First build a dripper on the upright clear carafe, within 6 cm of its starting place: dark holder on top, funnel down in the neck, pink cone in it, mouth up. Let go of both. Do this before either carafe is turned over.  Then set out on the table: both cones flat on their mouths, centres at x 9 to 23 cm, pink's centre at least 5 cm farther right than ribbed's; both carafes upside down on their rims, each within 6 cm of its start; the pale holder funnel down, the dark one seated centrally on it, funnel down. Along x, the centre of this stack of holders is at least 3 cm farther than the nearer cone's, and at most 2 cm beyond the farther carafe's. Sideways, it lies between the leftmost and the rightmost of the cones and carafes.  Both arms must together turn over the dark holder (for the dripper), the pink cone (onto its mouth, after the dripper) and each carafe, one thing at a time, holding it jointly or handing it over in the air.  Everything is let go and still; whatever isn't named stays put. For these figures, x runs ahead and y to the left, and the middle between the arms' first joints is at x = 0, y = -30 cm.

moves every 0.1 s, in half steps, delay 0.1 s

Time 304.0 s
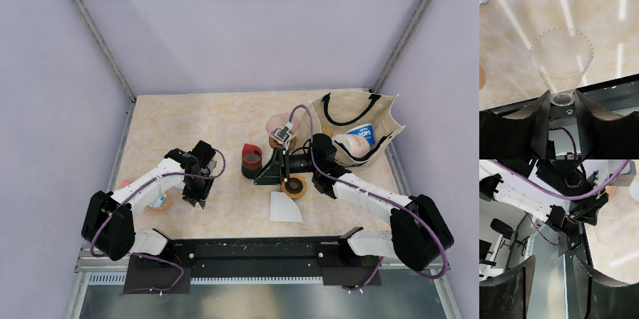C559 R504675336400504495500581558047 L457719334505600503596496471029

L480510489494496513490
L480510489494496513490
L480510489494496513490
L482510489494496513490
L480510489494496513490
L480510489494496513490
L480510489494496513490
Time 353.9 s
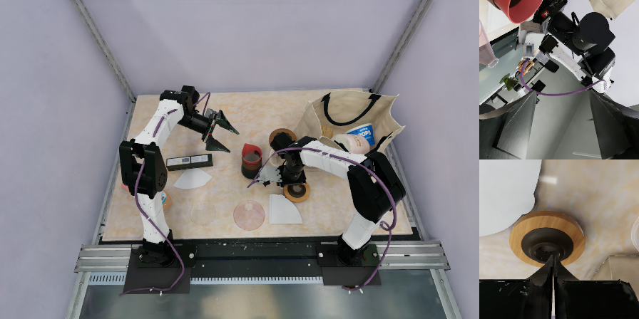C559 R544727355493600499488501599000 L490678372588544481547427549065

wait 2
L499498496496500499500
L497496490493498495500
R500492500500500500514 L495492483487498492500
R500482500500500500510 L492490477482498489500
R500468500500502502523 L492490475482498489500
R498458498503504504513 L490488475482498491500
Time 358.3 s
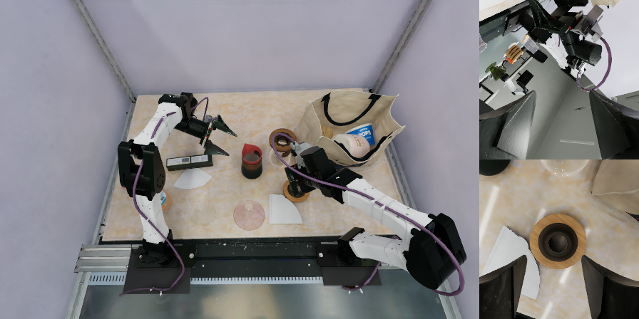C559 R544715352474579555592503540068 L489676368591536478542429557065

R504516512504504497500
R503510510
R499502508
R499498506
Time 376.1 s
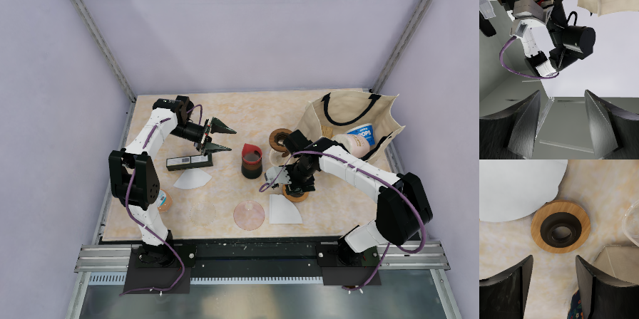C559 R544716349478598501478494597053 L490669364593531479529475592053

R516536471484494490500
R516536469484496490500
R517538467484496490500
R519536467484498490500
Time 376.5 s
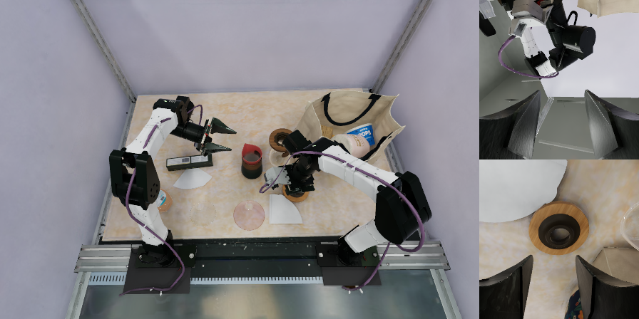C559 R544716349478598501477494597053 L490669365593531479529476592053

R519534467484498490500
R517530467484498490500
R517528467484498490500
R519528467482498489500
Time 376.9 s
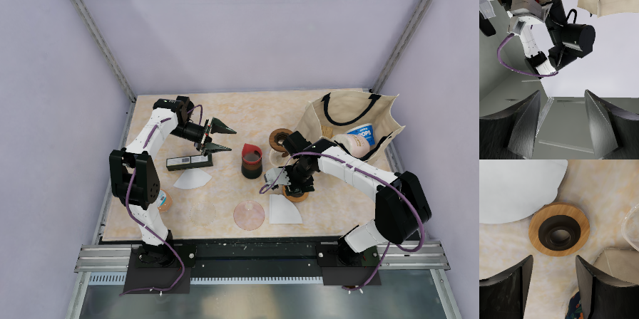C559 R544717349478597501477493597053 L490669365593531479529476592053

R519528467482498489500
R517526469484498490500
R516518473487498492500
R509506482491498495500
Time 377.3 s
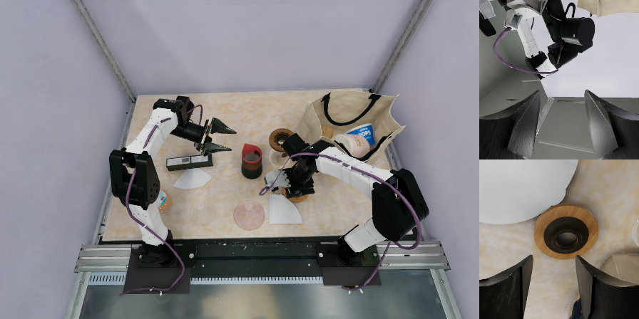C559 R545720347481598497476498597053 L490669365593531479529476592053

R505500491
hold
hold
R496498503
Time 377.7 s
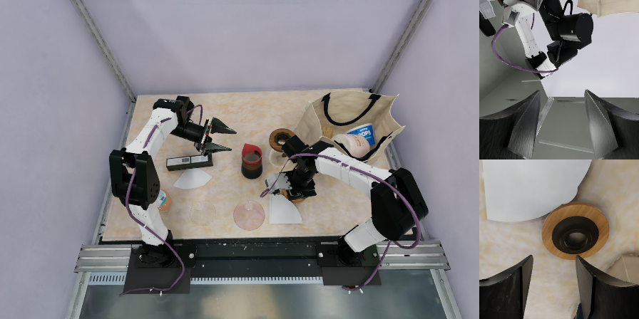C559 R546721345483598494475502597053 L490669365593531479529475592053

R496498503
R496498503
R496496503
R496496503
R496496503
R496498503
R496498503
R496498503
R497498505
R499498504
R499498504
R498498502
R498504502
R498510502
R500522502
R502536500
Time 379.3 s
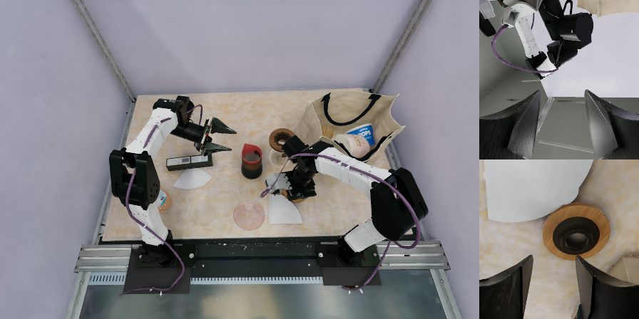C559 R546721345483598493475502597053 L490669365593531479529475592053

R502544500
R505550495
R505544495
R505534495
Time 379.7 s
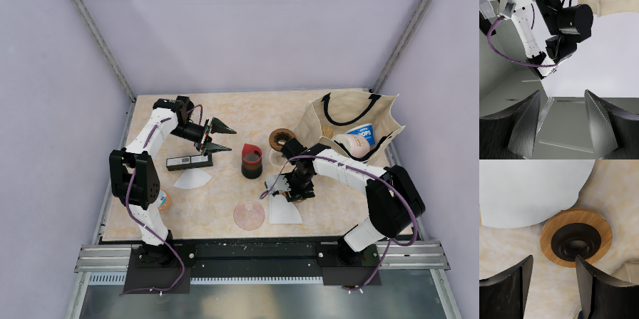C559 R546726345483598493475502597053 L490669365593531479529475592053

R506530497
R505530495
R507534495
R507530493
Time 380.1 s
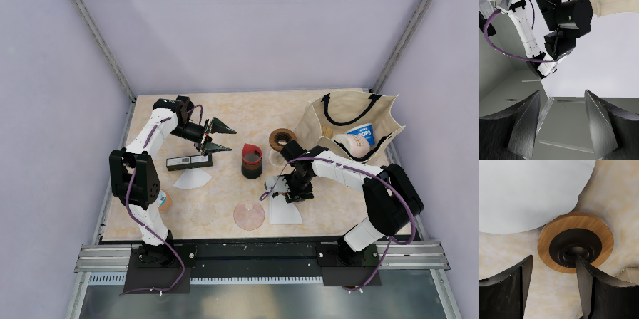C559 R546729346482598494475501597053 L490669365593531479529475592053

R507528493
R507524493
R509522493
R509520491
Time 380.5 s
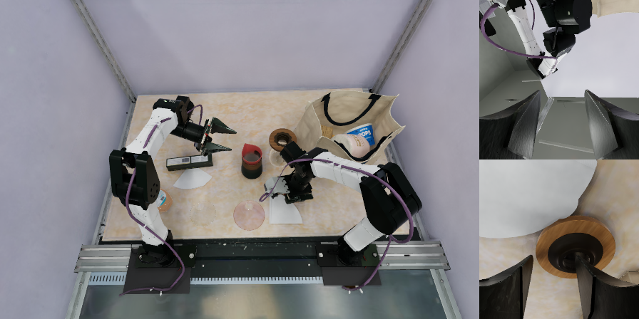C559 R545730346482598494475501597053 L490669365593531479529475592053

R509516491
R509516491
R509516491
R509514491
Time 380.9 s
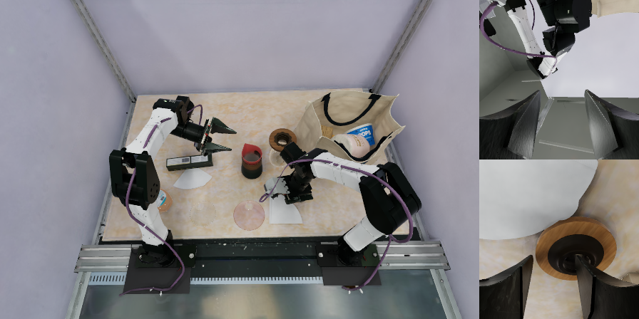C559 R546732345482598494475502597053 L490669365593531479529475592053

R505508495
hold
hold
hold
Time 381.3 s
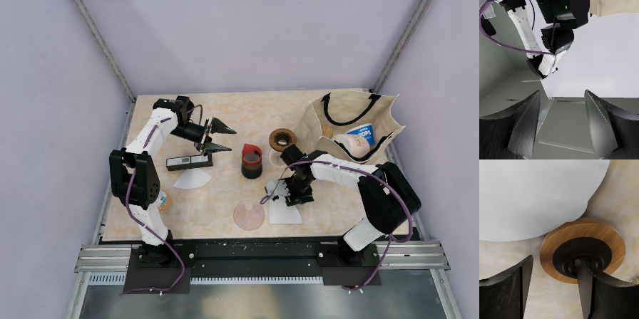C559 R546733345482598493475502597053 L490669365593531479530475592053

hold
hold
R502498500500500500460
R500498500500500500460
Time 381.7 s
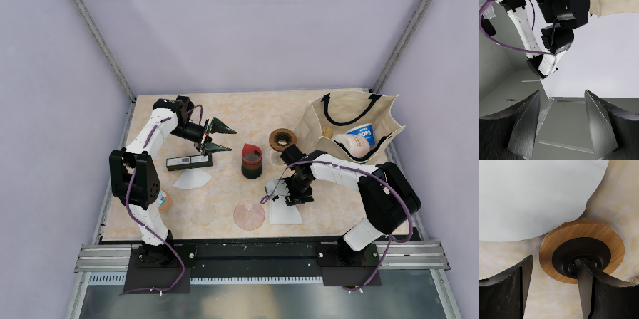C559 R546733345482598494475502597047 L490669365593531479530475592053

R502498500500500500460
R500500500500500500460
R500500500500500500460
R500500500500500500460
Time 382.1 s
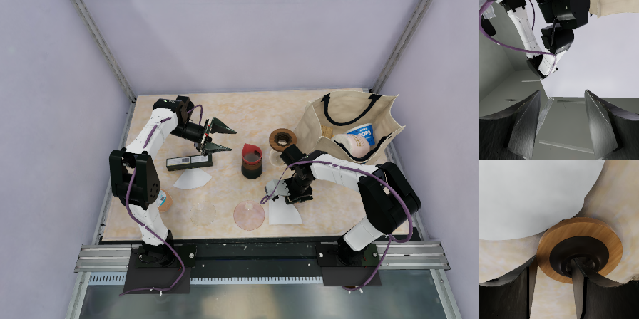C559 R546733345482598493475502597041 L490669365593531479530475592053

hold
R500500500
R500500500
R500500498
R502492500 L500500498
R502486500 L502502498
R504472499 L504502497
R502458502 L504504497
R498442502503500504490 L506504497
R490428512505502509490 L508504497
R474418516509504519490 L509506495498498502500
R464416514508506527490 L509506493
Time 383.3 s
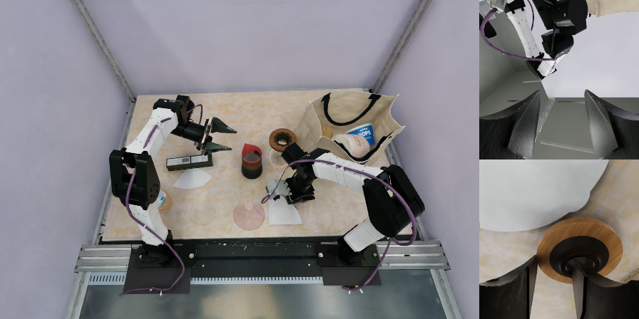C559 R546727344481598493475502597041 L490669365593531479529474592053

R453416509507508535490 L509506491
R444414507507510543490 L508502489
R434410508506512550490 L508498487500500502500
R429406509506514554490 L508498485
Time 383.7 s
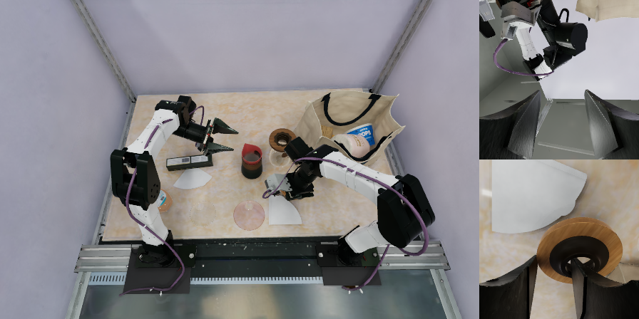C559 R541718343466594494476497597041 L491671365593532479529476593053

R423402512507516558490 L508496485
R417400515507516562490 L508498487
R414400517510516563490 L508498485500500502500
R414404519510516565490 L510498486
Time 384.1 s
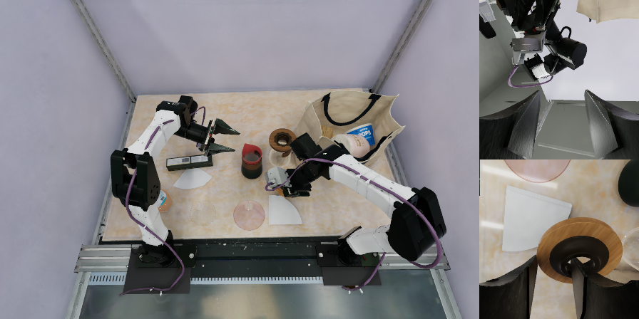C559 R532709342446584498483492598041 L492671365592532479530476592053

R418412517510514567490 L510498486
R423422512508512568490 L508498487
R427430509508512566490 L508498485500500502500
R425428514508512568490 L508498485
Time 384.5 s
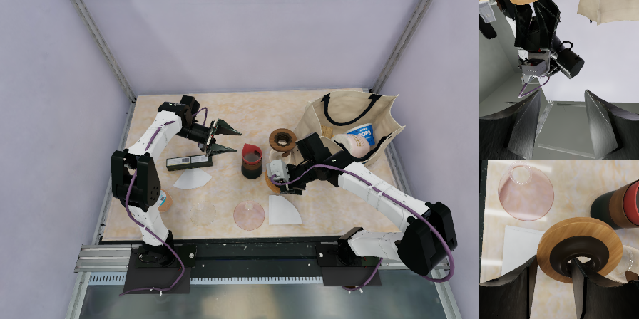C559 R525702342428569503491486599041 L493672365592533479530476592053

R425422515513512569490 L508498485
R426416517513510571490 L508500485500498502500
R426406517515510573490 L508498487
R427396515517508572490 L506498489
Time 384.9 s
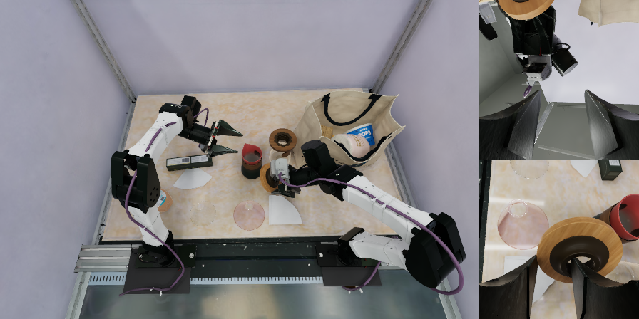C559 R517700342412547510504485599041 L494672364592534479530477592053

R431388515519508574490 L506496489
R437378514519508574490 L504498489
R444372515522510576490 L502498490
R451368514522510576490 L502496490
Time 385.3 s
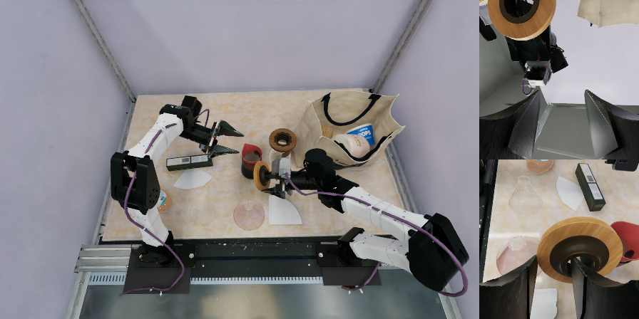C559 R509694341404523515512486598041 L495673364592534479530477593053

R464384516520510562490 L500494488
R472390516517512556490 L500494488
R476394516516512552490 L500494488
R479402511516512550490 L501496494
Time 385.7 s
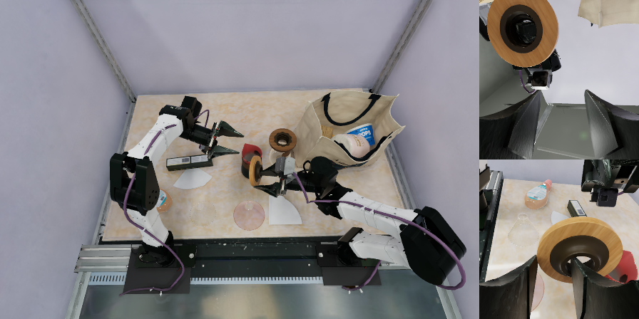C559 R504687341402504517516485598041 L495672363592534479530476593053

R485418510515510542490
R492422511514512538490
R494422511514512536490 L500504502
R493424509512510537490 L500504500
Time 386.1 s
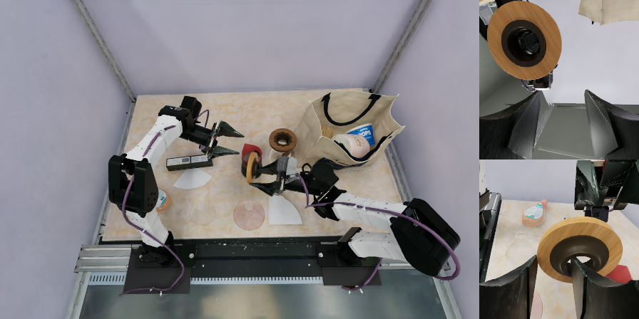C559 R501681342402490519520485597041 L495671363592534480529476592053

R493430509509510535490
R495434509509510533490
R497434507509510533490
R501438506510508529490
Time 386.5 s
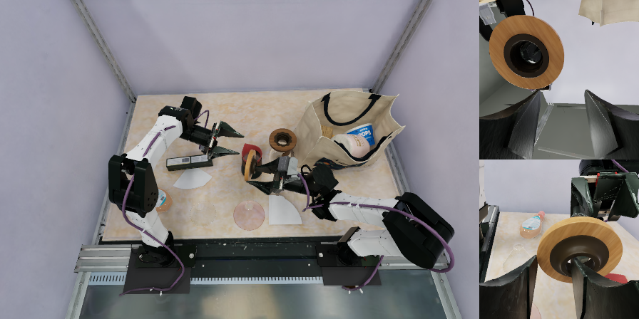C559 R500679342403483520523486596041 L495672363592534480530476593053

R503444508508508525490
R505450507507508521490
R505454505507508519490
R505458505507508517490
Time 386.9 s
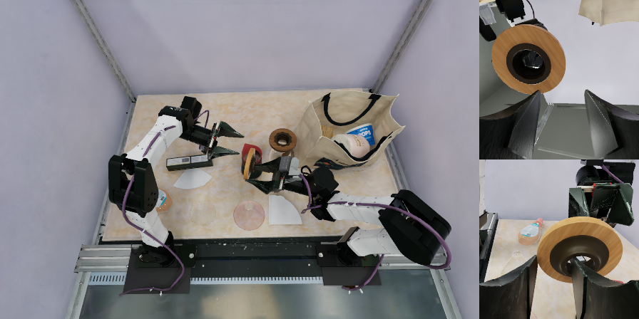C559 R499677342405479521524485596041 L495672363592534480530476593053

R505462505504506516490
R505464505504506514490
R505472503504504512490
R502478502505502507490
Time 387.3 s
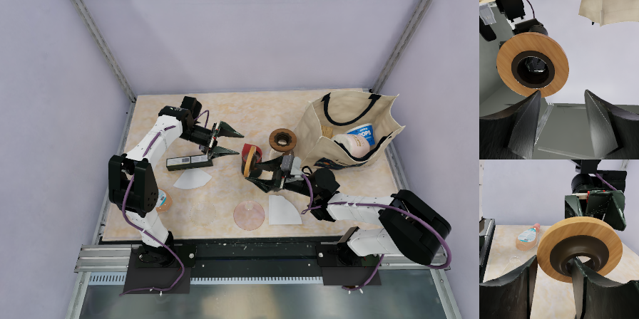C559 R500674343406474523527486595041 L495672363592534480530476593053

R500486500
R500494500
hold
hold
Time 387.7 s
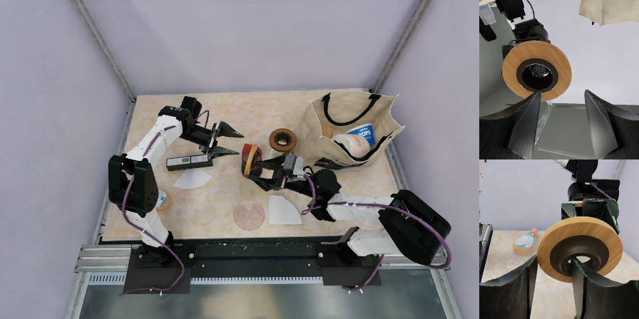C559 R500672343407471523528485595041 L495672363592534480530476593053

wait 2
L506502499
L512502498
L523502494
L531500491
L525496494
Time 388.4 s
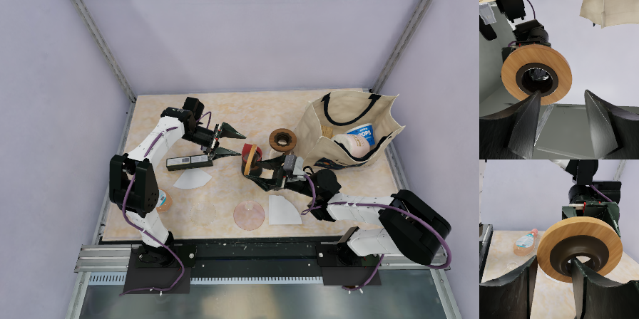C559 R500672343407471523528484595041 L498674362591534478531478593053

L523490494
L520484497506498499500
L519486495506498499500
L516488496506498499500
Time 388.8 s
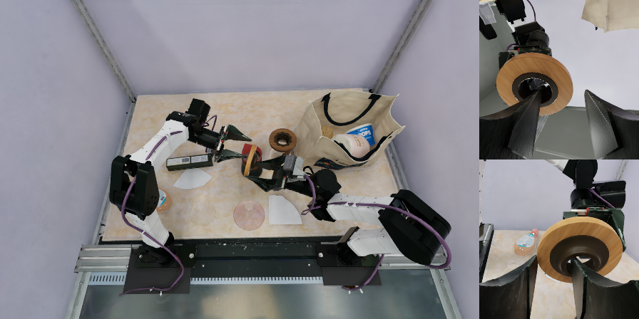C559 R500672342407471522527484595041 L501674361591534478531479593053

L514490496506498499500
L514488498506498499500
L516488496506498499500
L516488496
